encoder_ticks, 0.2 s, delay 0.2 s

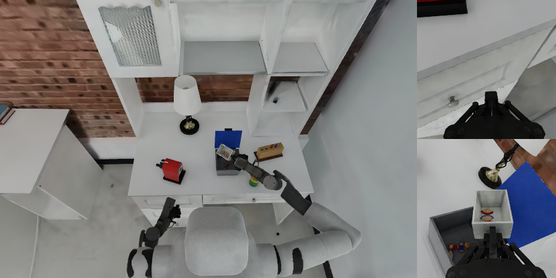R joints 44 68 -61 -116 33 16 4, 502 -129 159, 74 57 -36, 66 -50 57, 9. L joints 42 12 -3 -123 2 23 -23, 323 174 -58, 74 -35 -57, -43 -90 0, 0. Camera -96 25 1195, 57 -2 -82, -2 -100 1
2552,2822,1358,727,2424,2230,2090,9,2521,2184,2015,650,2065,2313,1785,0

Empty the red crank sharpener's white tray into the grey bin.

2554,2833,1360,725,2412,2232,2074,0,2521,2184,2015,650,2065,2313,1785,0
